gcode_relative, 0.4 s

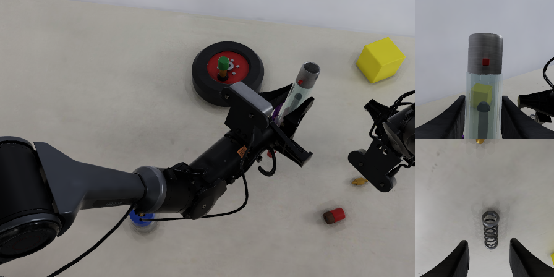R 412 -362 63, 36 -34 -87, 70 72 1, 38. L 394 -147 187, 77 -64 1, -64 -77 1, 30. Camera 10 -61 722, 48 7 -87, 14 -99 0

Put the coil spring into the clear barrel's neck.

T1 G91 G1 X-0.3 Y-1.4 Z-0.7 A0.0 B0.0 C0.0 S39.0
T2 G91 G1 X0.0 Y0.0 Z0.0 A0.0 B0.0 C0.0 S0.0
